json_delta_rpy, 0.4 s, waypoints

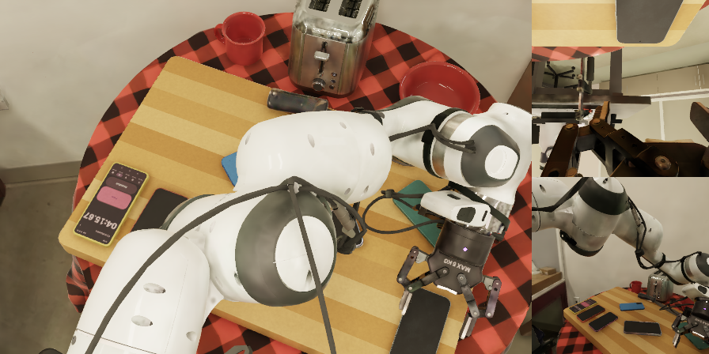R 465 -245 158, -82 -5 -57, 5 -100 1, 88. Camera 98 -146 1146, 43 21 -88, 44 -90 0

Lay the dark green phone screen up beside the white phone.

{"arm": {"position": {"x": 31.7, "y": 6.5, "z": 37.0}, "rotation": {"roll": 1.3, "pitch": -18.5, "yaw": 10.9}, "grip": 1.00}}
